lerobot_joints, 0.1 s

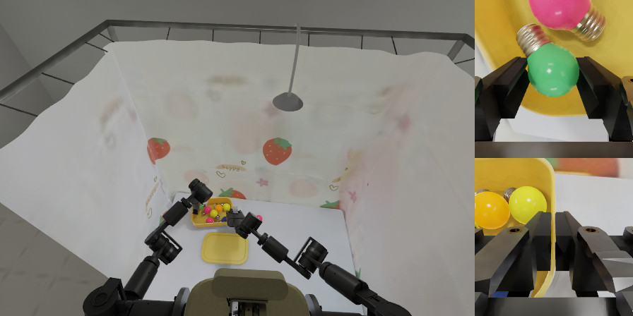R joints -46 115 41 -53 -11 65 53, 574 83 50, 69 18 -70, 14 -98 -10, 3. L joints 23 96 -41 -49 -30 97 59, 594 284 45, 22 10 -97, -97 13 -21, 42. Camera -85 19 1225, 67 4 -74, 5 -100 0
{"right_j1.pos": -45.6, "right_j2.pos": 115.3, "right_j3.pos": 41.1, "right_j4.pos": -53.2, "right_j5.pos": -11.2, "right_j6.pos": 64.9, "right_j7.pos": 53.2, "right_grip.pos": 4, "left_j1.pos": 23.1, "left_j2.pos": 96.0, "left_j3.pos": -41.2, "left_j4.pos": -49.2, "left_j5.pos": -29.8, "left_j6.pos": 96.9, "left_j7.pos": 59.1, "left_grip.pos": 54}

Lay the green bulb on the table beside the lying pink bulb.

{"right_j1.pos": -45.6, "right_j2.pos": 115.3, "right_j3.pos": 41.1, "right_j4.pos": -53.2, "right_j5.pos": -11.2, "right_j6.pos": 64.9, "right_j7.pos": 53.2, "right_grip.pos": 0, "left_j1.pos": 20.2, "left_j2.pos": 96.0, "left_j3.pos": -42.7, "left_j4.pos": -50.5, "left_j5.pos": -31.3, "left_j6.pos": 100.8, "left_j7.pos": 59.0, "left_grip.pos": 49}
